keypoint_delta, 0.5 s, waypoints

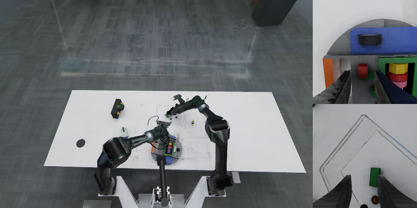R 75 992 554, -71 70 8, 59 52 62, 32. L 14 982 348, 2 99 14, 98 1 -20, 28. Camera 1059, -2 85 53, 100 2 0

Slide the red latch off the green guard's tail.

R500500501502501501496497496 L498518503500499503508501501
